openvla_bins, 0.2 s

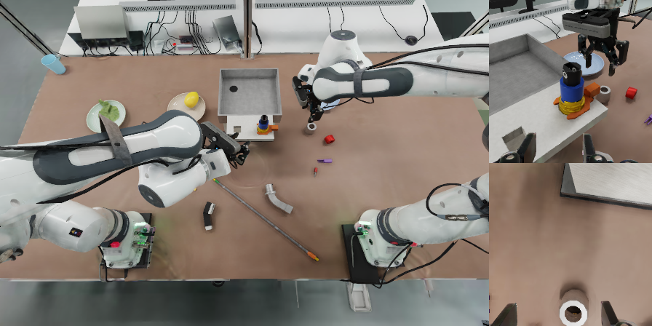R 277 -214 900, -1 44 90, -21 -88 43, 74. L -9 -76 689, 54 -44 72, 78 58 -23, 42. Camera 937, -1 -35 -94

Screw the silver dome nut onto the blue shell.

139 131 145 133 118 103 222 128 128 128 128 128 128 127
